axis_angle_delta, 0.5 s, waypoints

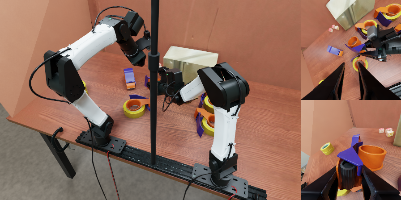R 321 140 148, 46 82 -34, 75 -56 -35, 40. L 290 185 292, 55 -9 -83, -55 -79 -28, 29. Camera -396 -123 733, 70 26 -67, 35 -94 0

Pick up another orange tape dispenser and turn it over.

right position: -4.2 -0.4 4.7; rotation: 0.12 -0.99 -0.01 28.8; gripper: 0.0
left position: 5.6 -2.2 -0.9; rotation: -0.46 0.44 0.77 27.7; gripper: 3.0
